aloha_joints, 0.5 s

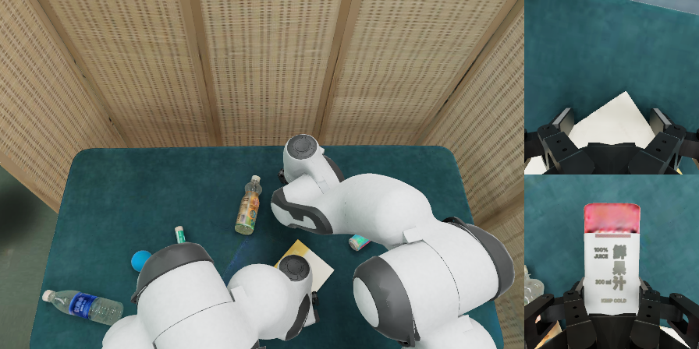R joints 15 16 6 -130 -15 150 15, 524 -56 117, 12 -6 -99, -44 -90 0, 50. L joints -53 13 -8 -159 -41 167 99, 179 -49 9, -17 -6 -98, -28 96 -1, 85. Camera 38 29 1158, 46 3 -89, 5 -100 -1
[-0.916, 0.230, -0.142, -2.770, -0.722, 2.918, 1.721, 1.00, 0.269, 0.272, 0.099, -2.267, -0.266, 2.615, 0.264, 0.59]

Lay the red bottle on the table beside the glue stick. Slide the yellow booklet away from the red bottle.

[-0.896, 0.265, -0.084, -2.713, -0.645, 2.866, 1.720, 1.00, 0.237, 0.221, 0.131, -2.295, -0.226, 2.582, 0.208, 0.12]
